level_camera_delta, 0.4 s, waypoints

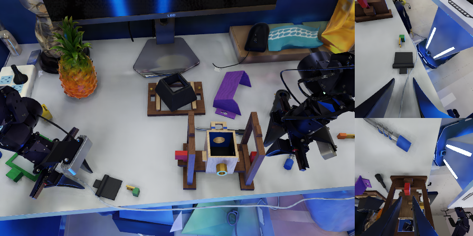R 195 515 310, -39 92 -1, -1 -1 -100, 21. L -209 576 269, 64 74 -19, -28 0 -96, 36. Camera 607, 0 80 61, 100 0 0

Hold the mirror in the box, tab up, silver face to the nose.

R500500500500500500499 L516517498501500500499
